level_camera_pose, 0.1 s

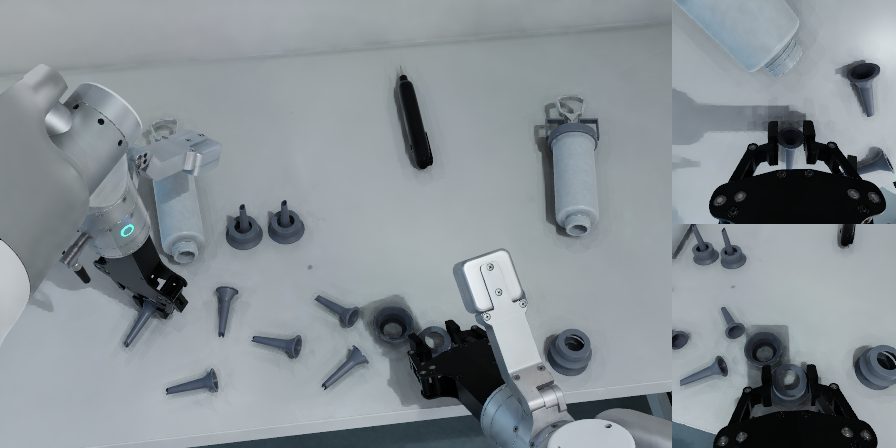R 97 770 429, -34 54 77, 92 0 40, 31. L -180 777 480, 5 99 9, 88 0 -48, 20. Camera 802, 0 81 59, 100 0 0
R524693357466554577592500540031 L455694370505599509588500452020

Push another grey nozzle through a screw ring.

R523685358466553578592500540020 L458688370512597520573505432000
